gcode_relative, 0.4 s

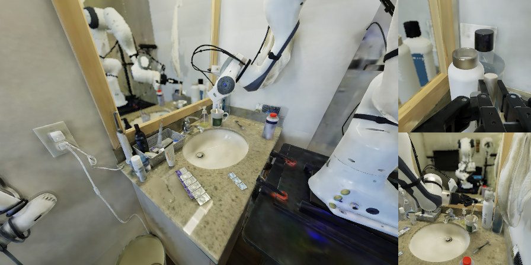R 600 -273 258, 49 -84 -23, -87 -49 -6, 16. Camera 181 502 440, 54 -68 -51, -79 -62 0

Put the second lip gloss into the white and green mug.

G91 G1 X-0.3 Y1.0 Z1.1 A0.3 B-0.3 C0.2 S0.0
